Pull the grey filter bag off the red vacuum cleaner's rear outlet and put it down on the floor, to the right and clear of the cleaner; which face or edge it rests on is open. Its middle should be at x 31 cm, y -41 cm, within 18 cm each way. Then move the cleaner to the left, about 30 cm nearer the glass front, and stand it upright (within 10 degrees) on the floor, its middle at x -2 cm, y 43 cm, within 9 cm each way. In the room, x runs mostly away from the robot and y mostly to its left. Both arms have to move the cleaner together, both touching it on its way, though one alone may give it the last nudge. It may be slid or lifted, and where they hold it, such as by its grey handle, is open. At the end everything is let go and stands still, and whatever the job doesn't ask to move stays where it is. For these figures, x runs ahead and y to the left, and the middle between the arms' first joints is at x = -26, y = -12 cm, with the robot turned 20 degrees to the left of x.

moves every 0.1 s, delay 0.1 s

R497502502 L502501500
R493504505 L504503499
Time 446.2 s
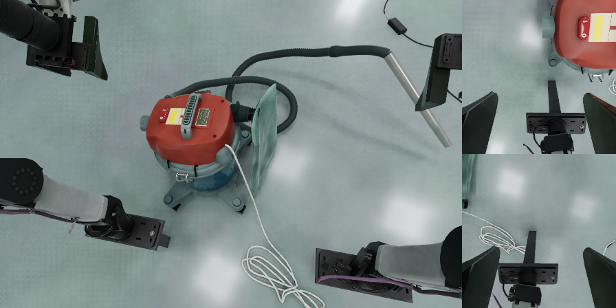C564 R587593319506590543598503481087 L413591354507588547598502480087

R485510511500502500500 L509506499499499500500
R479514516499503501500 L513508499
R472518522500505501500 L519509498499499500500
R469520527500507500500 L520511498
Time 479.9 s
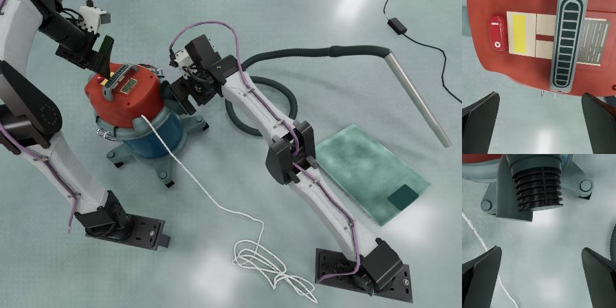C564 R457653376436571530558519579084 L392622389505592538589513456084

R511460500503501501500 L517492490498502497500
R512467498501501500500 L514495491498501497500
R513472498 L513496492498501497500
R512473498 L514496492498501497500
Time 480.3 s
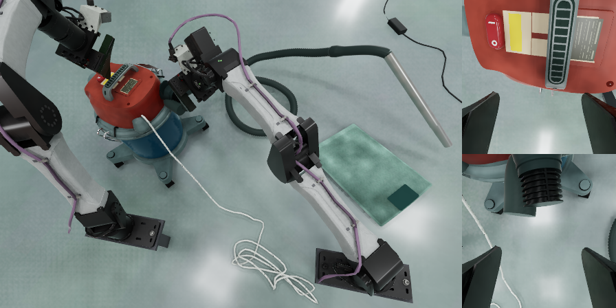C564 R458649375436571530558519579084 L393621388505592538589513455084

R511471500 L514496492498501497500
R508469502503501501500 L513496493498501497500
R506472503504501501500 L514496493498501496500
R507479503 L514496493498501496500
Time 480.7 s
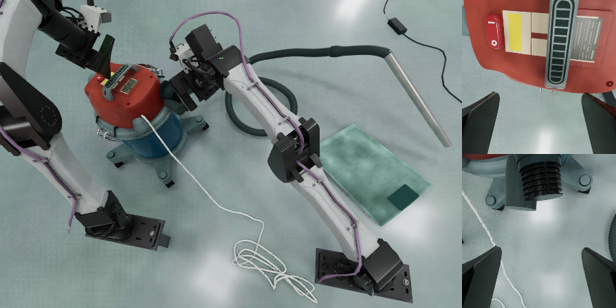C564 R459648375437572529559519579084 L393621388505593538589513455084

R506475504503501501500 L513496493498501497500
R505472504504500502500 L513496493498501497500
R505471504504500502500 L513496494498501497500
R504467506506501503500 L513496494499501497500
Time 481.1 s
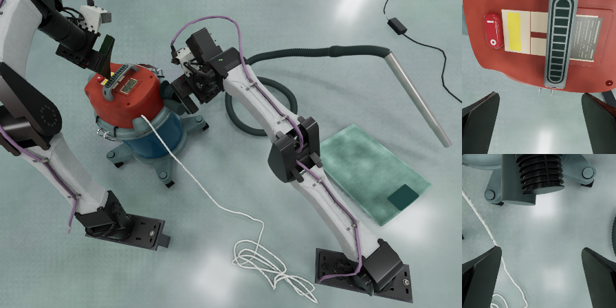C564 R460651374438574527559520578084 L393621388505593537589513455084

R503464507507501504500 L513496494499501497500
R503464507507501504500 L513496494498501497500
R503463507507501504500 L513496493498501497500
R503465507506500504500 L513496493498501497500
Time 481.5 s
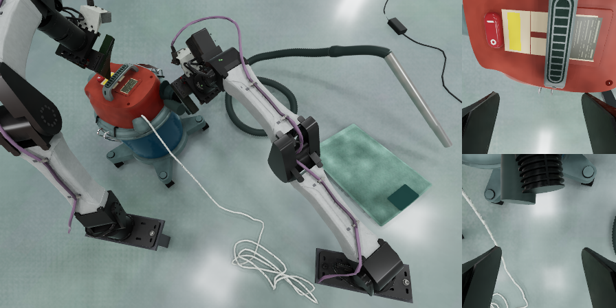C564 R460648374438572529559519578084 L393621388505593537589513455084

R504475505504500502500 L513497494498501497500
R505483503 L513497494498501497500
R505480504503501501500 L513496494498501497500
R503471506505500503500 L513496494498501497500
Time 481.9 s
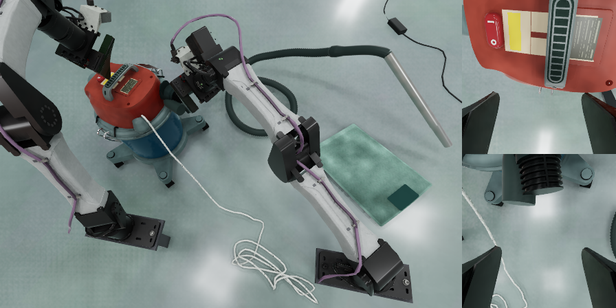C564 R460650374439574528559520578084 L393621388505593537589513455084

R502467507506500504500 L513497494498501497500
R502466507506500504500 L513498494498501497500
R502465508507500504500 L514498494498501497500
R502464508507500504500 L513498493498501497500
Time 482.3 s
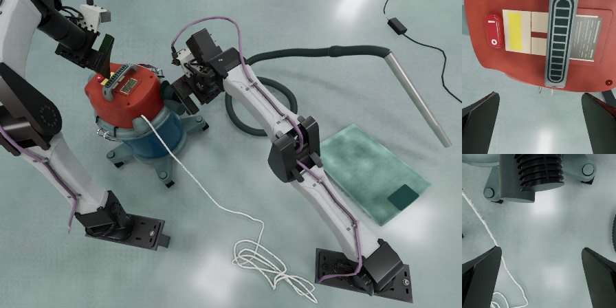C564 R461651373439575527559520578084 L393621388505593538589513456084

R502463508507500504500 L513498493498501497500
R502464508507500504500 L513498493498501497500
R502464508507500504500 L513498493498501497500
R502464508507500504500 L513498492498501496500
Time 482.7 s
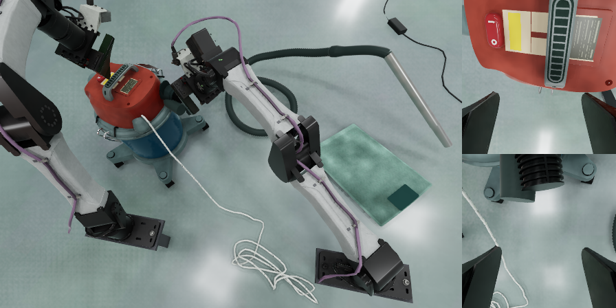C564 R461651373439574527559520578084 L393621388505593538589513455084

R502465508507500504500 L512498493498501497500
R502465508507500504500 L508498494498501497500
R502465508507500504500 L507500495
R502465509507500504500 L506500497
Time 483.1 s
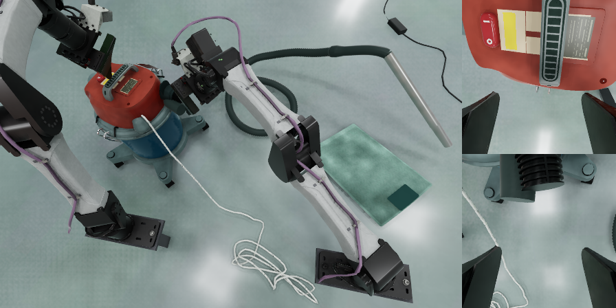C564 R461651373439575527559520578084 L394620387506593536589512455084

R502464508507500504500 L506499498
R501465508507500504500 L506499498
R500470507506500504500 L506499499
R501474506505500503500 L506499499
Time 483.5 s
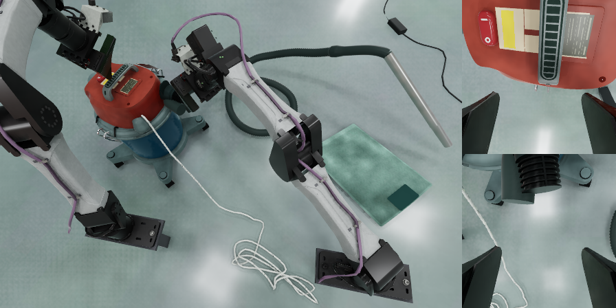C564 R461648374438573529559519578084 L394620386506593536589512455084

R501476505505500503500 L506499499
R501476505505500503500 L506499499
R501476505505500503500 L506499499
R501476505505500503500 L506499499
R501476505505500503500 L506499499
R501477505505500503500 L506499499
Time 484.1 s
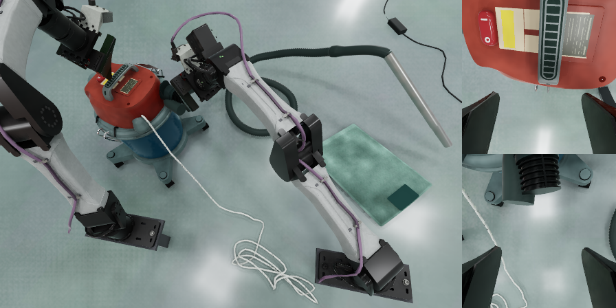C564 R461647374438573530559519578084 L394620386506593536589512455084

R500482504504500502500 L506499499
R500492502 L505499500
L503499500
R500504499 L502499501
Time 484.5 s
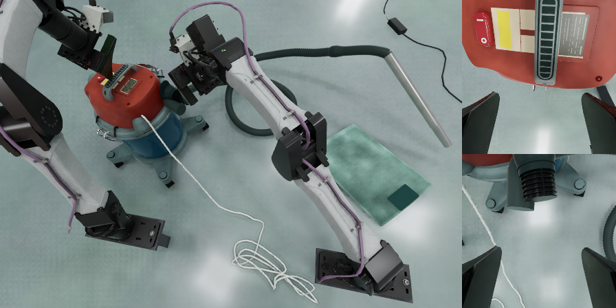C564 R461641376436570532559518579084 L395620386507593535588510454084

R500504499 L502499501
R500503499 L502499501
R500503499
R500503499
R500503499
R500503499
R500503499
R500503499
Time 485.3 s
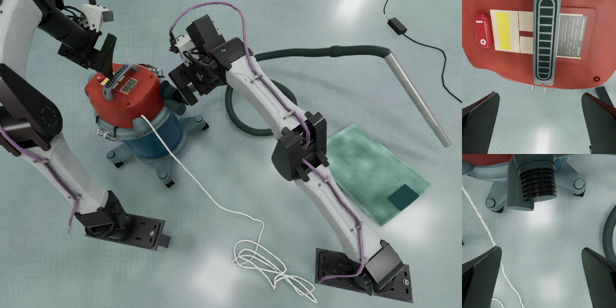C564 R461641376436570532559517579084 L396620386508593536588510454084

R500503499
R500503499
R500503499
R500503499
R500503499
R500503499
R500502499
R500503499
R500502499
R500502499
R500502499
R500502499
R500503499
R500502499
R500503499
R500503499
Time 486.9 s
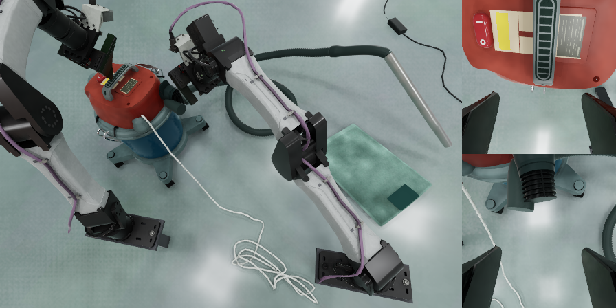C564 R461641376436569533559517579084 L396620386508593536588510454084

done
